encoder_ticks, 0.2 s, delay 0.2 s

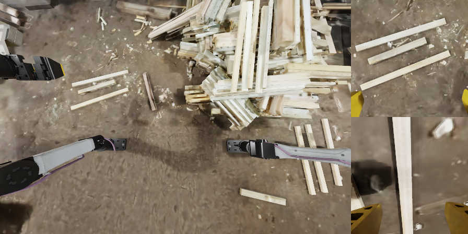R joints -92 143 144 -84 0 -92, -16 -904 98, 0 -12 -99, 0 -99 12, 62. L joints 13 77 98 -83 5 12, 278 453 302, 47 2 -88, 1 -100 -2, 94. Camera 72 1 606, 16 1 -99, 1 -100 -1
1001,3672,3683,1096,2046,1005,62,2199,2929,3162,1109,2105,2180,94

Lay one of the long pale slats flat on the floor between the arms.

1003,3735,3699,1088,2048,1012,51,2199,2929,3162,1109,2105,2180,94
